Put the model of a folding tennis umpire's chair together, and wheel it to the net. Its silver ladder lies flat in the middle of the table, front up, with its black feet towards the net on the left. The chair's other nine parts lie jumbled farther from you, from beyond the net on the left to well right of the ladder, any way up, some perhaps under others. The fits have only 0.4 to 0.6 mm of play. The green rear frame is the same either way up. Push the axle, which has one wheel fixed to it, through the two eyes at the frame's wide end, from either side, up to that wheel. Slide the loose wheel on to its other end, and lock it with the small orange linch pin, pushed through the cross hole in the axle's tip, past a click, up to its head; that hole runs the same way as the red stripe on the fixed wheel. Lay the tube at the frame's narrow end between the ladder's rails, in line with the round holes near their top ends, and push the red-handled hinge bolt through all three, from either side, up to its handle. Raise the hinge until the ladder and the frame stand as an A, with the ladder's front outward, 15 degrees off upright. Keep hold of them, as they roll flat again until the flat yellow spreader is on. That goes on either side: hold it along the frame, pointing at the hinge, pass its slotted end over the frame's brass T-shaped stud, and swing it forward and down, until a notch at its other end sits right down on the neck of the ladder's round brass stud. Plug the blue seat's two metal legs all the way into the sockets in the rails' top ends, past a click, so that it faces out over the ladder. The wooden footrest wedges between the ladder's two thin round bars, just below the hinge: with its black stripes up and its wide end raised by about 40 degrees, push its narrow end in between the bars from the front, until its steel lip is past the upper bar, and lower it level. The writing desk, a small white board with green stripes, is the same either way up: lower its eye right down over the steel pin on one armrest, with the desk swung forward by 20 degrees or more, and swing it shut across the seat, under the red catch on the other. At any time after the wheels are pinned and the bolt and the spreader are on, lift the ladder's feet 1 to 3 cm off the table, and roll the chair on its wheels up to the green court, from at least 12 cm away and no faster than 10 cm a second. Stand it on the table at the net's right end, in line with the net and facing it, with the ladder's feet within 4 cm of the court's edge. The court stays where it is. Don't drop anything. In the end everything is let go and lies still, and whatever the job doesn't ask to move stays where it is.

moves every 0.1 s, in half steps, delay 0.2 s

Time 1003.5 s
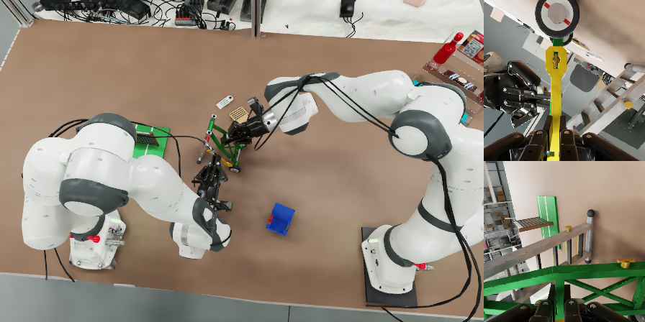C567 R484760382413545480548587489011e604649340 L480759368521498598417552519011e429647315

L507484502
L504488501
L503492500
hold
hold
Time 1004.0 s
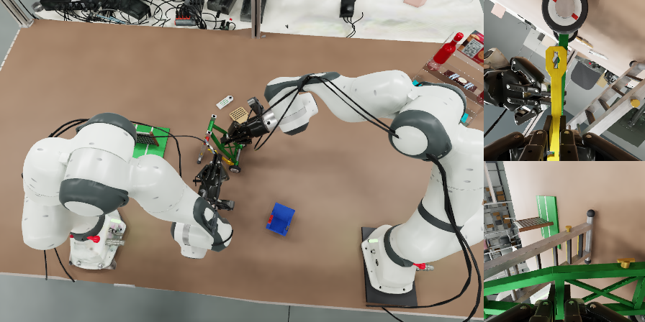C567 R484760382413545480548587489011e604649340 L481757368521496598417552520011e429647315

hold
L496502499
L496502499
hold
hold
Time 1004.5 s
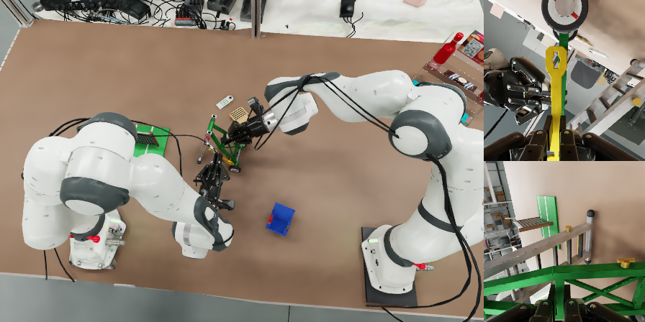C567 R484760382413545480548587489011e604649340 L481757368520496598416551519011e429647315

hold
hold
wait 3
L501502501497500506490
L503506503494500511490
L504506504496500510490
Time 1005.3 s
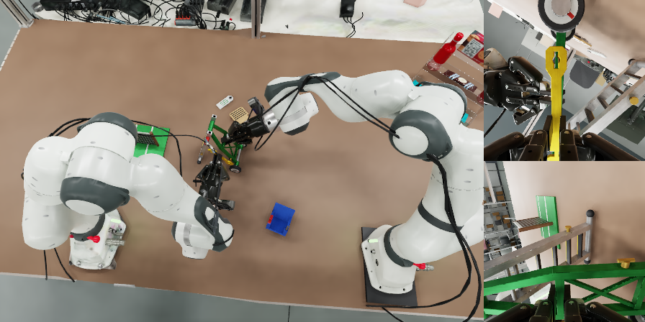C567 R484760382413545480548587489011e604649340 L481757368520496598416551519011e429647315

L504506507494500506490
L504504507494500503490
L504504510494500503490
L504504507494502503490
L504504507
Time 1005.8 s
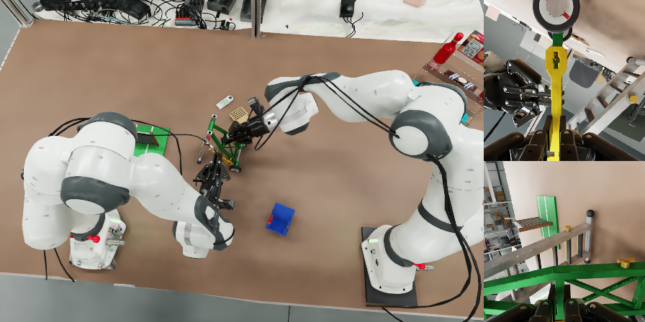C567 R484760382413545480548587489011e604649340 L481757369519497598414548518011e429647316

L504504504
L506502503
L506502503
L506502503
L504500504
L504496504
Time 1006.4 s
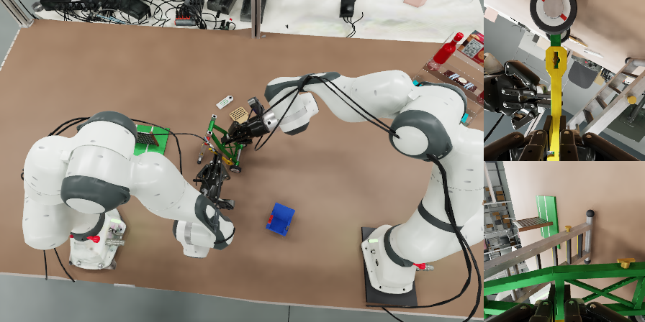C567 R484760382413545480548587489011e604649340 L481758369519498598414547517011e429647316

L504494504
L501494501
L499496501
L496498501
L494500500
